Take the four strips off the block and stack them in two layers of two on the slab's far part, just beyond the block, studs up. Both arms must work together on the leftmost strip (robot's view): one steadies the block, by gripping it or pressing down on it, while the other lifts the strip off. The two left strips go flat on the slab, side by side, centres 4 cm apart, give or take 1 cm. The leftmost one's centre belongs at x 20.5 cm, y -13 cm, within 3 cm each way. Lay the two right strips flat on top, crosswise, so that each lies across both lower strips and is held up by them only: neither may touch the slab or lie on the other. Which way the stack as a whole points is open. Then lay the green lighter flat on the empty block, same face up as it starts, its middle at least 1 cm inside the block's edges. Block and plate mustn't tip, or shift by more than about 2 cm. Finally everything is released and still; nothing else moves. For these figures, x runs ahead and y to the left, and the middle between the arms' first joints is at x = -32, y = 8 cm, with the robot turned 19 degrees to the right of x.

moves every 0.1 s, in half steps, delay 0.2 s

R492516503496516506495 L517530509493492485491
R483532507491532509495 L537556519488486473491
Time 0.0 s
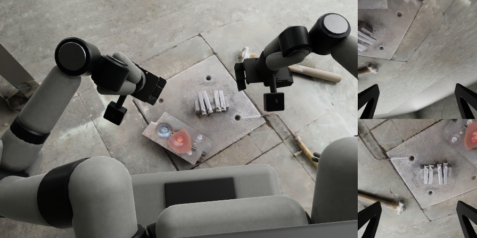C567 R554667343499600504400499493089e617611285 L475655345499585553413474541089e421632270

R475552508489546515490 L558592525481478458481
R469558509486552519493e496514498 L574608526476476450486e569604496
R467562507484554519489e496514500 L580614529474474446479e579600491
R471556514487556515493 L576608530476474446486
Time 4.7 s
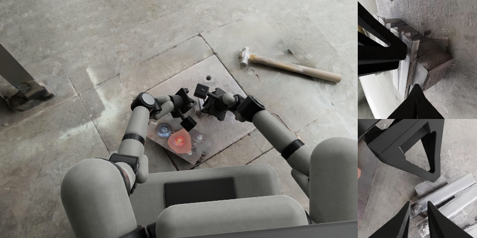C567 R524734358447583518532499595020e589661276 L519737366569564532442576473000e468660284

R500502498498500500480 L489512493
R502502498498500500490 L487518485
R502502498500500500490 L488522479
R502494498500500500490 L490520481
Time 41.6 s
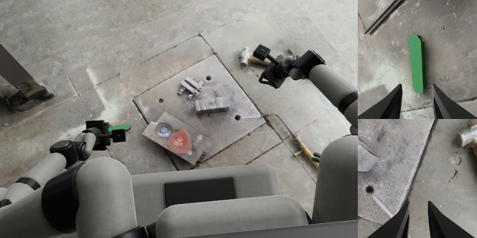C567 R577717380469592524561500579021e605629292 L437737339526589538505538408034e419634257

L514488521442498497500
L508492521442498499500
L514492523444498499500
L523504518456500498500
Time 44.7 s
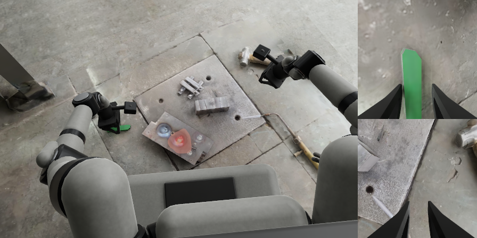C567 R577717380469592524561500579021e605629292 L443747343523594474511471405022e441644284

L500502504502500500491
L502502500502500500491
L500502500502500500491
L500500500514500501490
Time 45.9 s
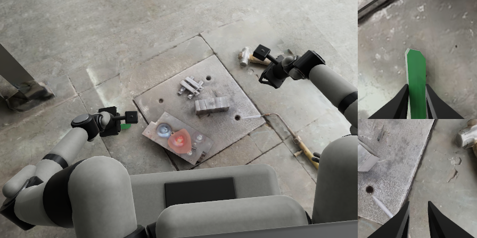C567 R577717380469592524561500579021e605629292 L444745345518595525511523403019e426642264

L497500490550500506490
L499502494548500506490
L500502494548500506490e515538459
L500500500546500506490e523544464
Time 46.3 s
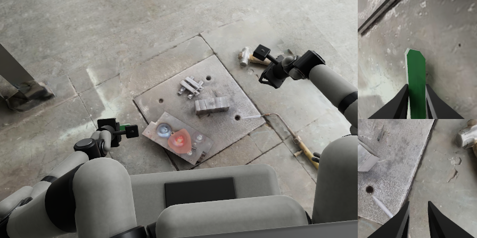C567 R577717380469592524561500579021e605629292 L443745344514581558509557418019e425646255

L504508494540500503490
L509510493534500501490
L506506499530500500490
L504502504518500501514e525530486
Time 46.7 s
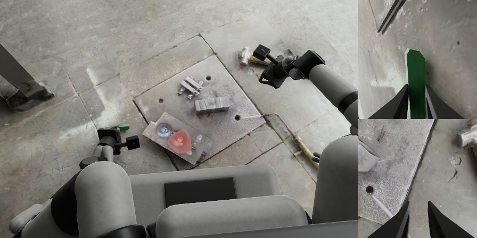C567 R577717380469592524561500579021e605629292 L443746343511560579506579439019e429653249

L504500502e513518487
L504500500
L506504499496502498493
L506504499496502498493
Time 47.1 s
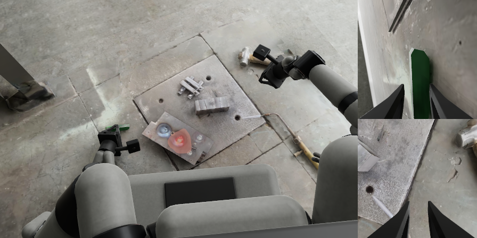C567 R577717380469592524561500579021e605629292 L442745344510552585506585447029e432657247

L504504498498500500495
hold
hold
hold
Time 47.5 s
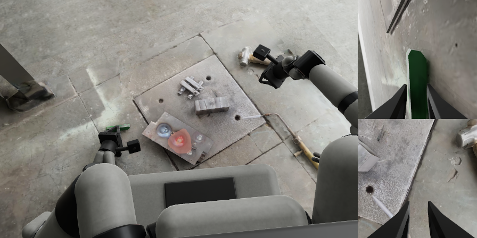C567 R577717380469592524561500579021e605629292 L443746344511553584506584446023e432657247

L502498496
L503496490
L501494482500500500513
L494490477500500500513e497504460
L492478473480500498507e472478452
L499476458458502497500
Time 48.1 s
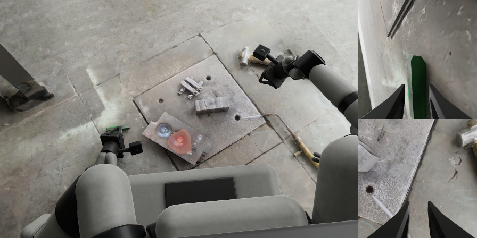C567 R577717380469592524561500579021e605629292 L444744342511552585507585447034e430655244

L492470481446502494500
L477474508442502495500
L475470530444502495500
L483468539444502493500
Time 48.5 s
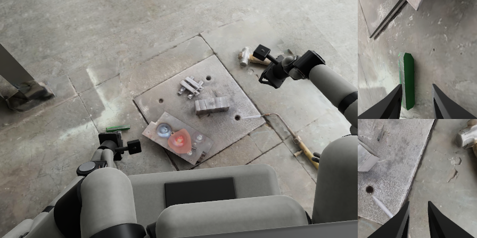C567 R577717380469592524561500579021e605629292 L444742335515580558510557419034e424648243

L483472537442500493500
L483474539444498493500
L491474537445500491500
L495474538445500491500
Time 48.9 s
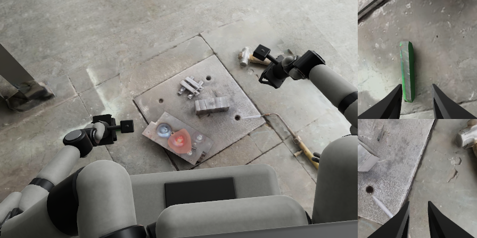C567 R577717380469592524561500579021e605629292 L441739339520596518511516402034e423643255

L503482536456500492500
L509492535470502494500
L510502521486502497500
L507508511
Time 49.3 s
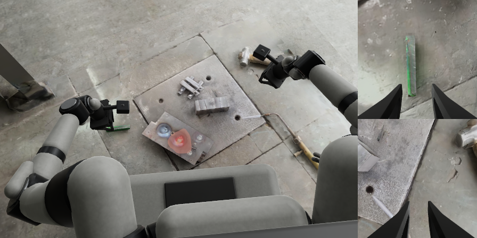C567 R577717380469592524561500579021e605629292 L440738343525595484512480403034e429644270

L500506506
L496506504
L496500506
L496498506
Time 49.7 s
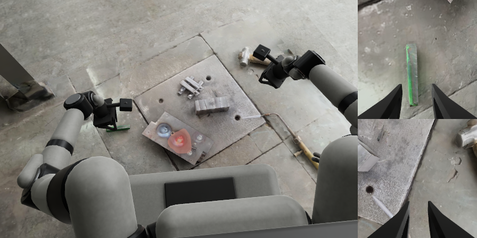C567 R577717380469592524561500579021e605629292 L442740343526595481511478403034e433645274

L494496505
L494496505
L494496505
L494496505
L496498506
L498498504
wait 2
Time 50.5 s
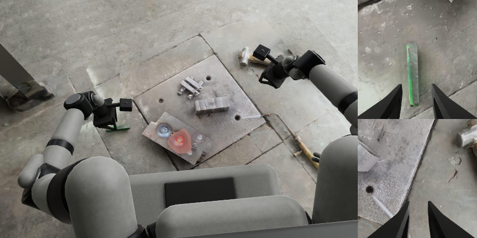C567 R577717380469592524561500579021e605629292 L442739344526595482511478403034e433645273

hold
L500510502508498501495
L500522502516496501495
L503528492510496501500
L503528484
L505520492
L504514498
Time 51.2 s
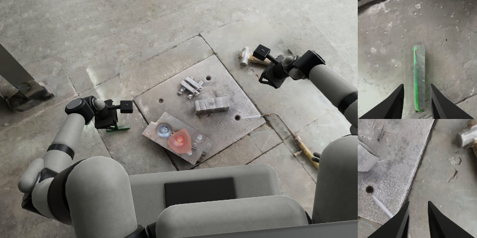C567 R577717380469592524561500579021e605629292 L442743344525596489513486402030e433647272

L508510501
L504510498
L504506500500500498475
L504504500498500498475
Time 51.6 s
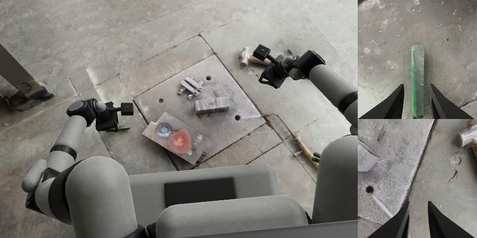C567 R577717380469592524561500579021e605629292 L442745344525596490514486402030e434648272

L502504498498500500489
L502504496498502500495
L502502496498502500495
L502504494498500500495
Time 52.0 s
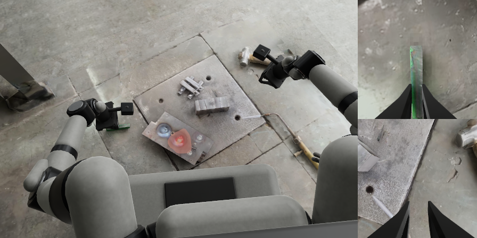C567 R577717380469592524561500579021e605629292 L442746345525596490514486402011e434648272

L502498496514500501490
L502494496526500504490
L497498486536500505490
L491502483542498505490
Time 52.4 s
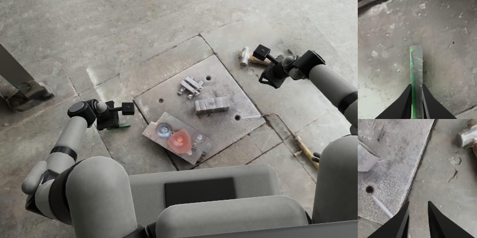C567 R577717380469592524561500579021e605629292 L444744346524597500513497401011e432648268

L494504481546498506490
L496506482550498506490
L495506486551500508490
L497508486551502508490
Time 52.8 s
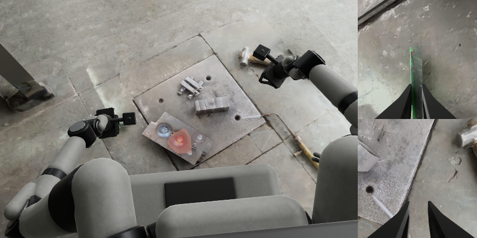C567 R577717380469592524561500579021e605629292 L443744346520592534514532406011e427649255

L503508488548502506490
L503508490546500506490
L500508494540500505490
L503514492534500503490
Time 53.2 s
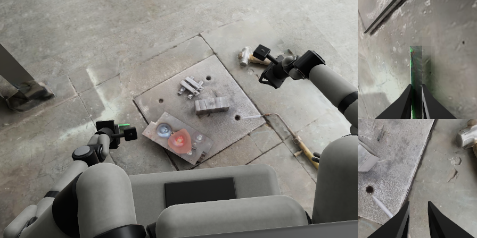C567 R577717380469592524561500579021e605629292 L442744345515574565509565424011e428653246

L506508497518500499514e523524486
L504502498
L502502498
L506500499500500500492
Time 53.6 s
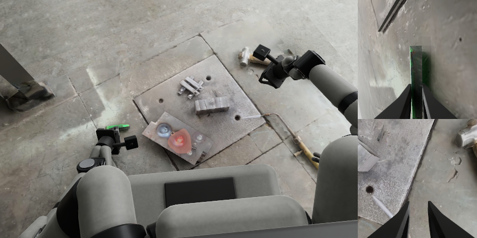C567 R577717380469592524561500579021e605629292 L441746344513564576509576435022e432657244

L504500500500500500491
L504500500500500498495
hold
hold
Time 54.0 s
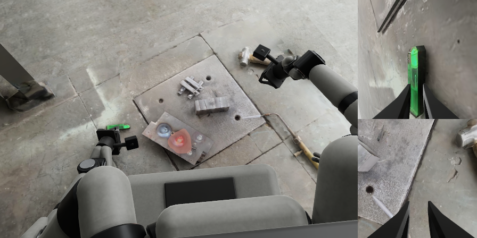C567 R577717380469592524561500579021e605629292 L442746344514563576509576435014e432657243

hold
L500500494
L501498488
L503494482498500500513
L498494478498500502513
L497482470482500499508
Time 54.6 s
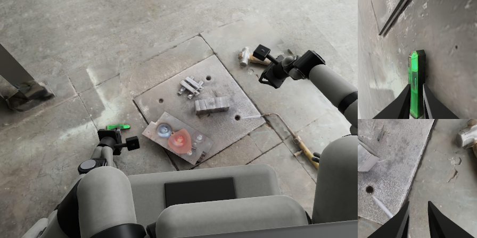C567 R577717380469592524561500579021e605629292 L444745342514563576509576435019e430656242

L497470466466500495500
L492470479454504492505
L482478495449504490505
L475476512449502490507
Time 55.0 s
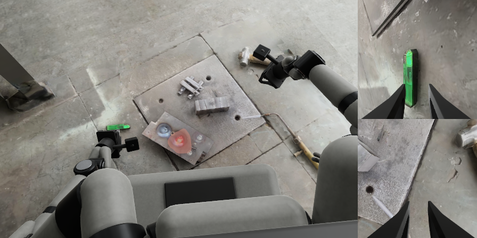C567 R577717380469592524561500579021e605629292 L445742336519578560512559420028e425649241

L478474522451502488505
L480480522451502488507
L486484521451502486505
L500490522463502487505
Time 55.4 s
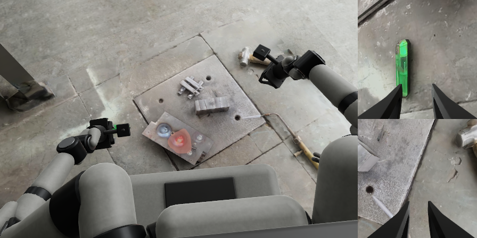C567 R577717380469592524561500579021e605629292 L439739337526593525514522403036e421644250

L504498522475502490500
L511510513487502493500
L511514507
L508512503
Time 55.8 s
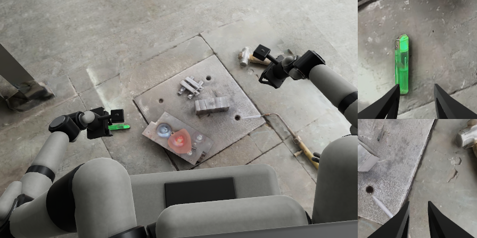C567 R577717380469592524561500579021e605629292 L439739340534594505514500401040e424645258

L502508500
L500504502
hold
hold
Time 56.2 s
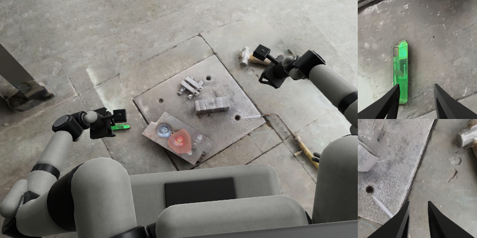C567 R577717380469592524561500579021e605629292 L441741339534594504514499401040e426646260

hold
hold
hold
hold
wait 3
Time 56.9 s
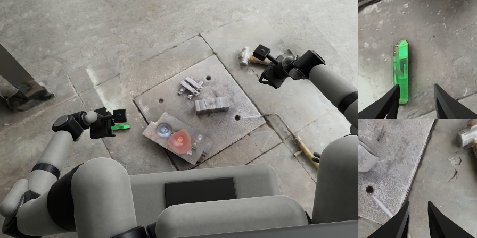C567 R577717380469592524561500579021e605629292 L440741340534594504513499401040e427647261

L505504512500502500507
L510508523500506500507
L517510532
L519512534
L512516521
L507516509
